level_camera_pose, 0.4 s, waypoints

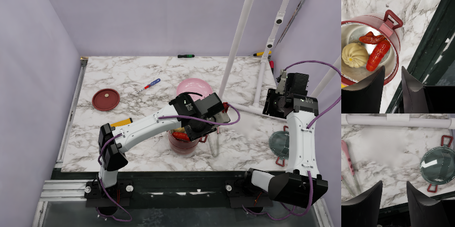R 415 749 433, 13 83 54, 97 -1 -23, 39. L 103 763 334, 33 93 15, 34 3 -94, 26. Camera 972, 1 87 49, 100 -1 0
R604687358513583554597499477039 L526691334533593515534503406026

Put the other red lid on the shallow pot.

R604687358514583554597499476038 L525690332531594511533500406026
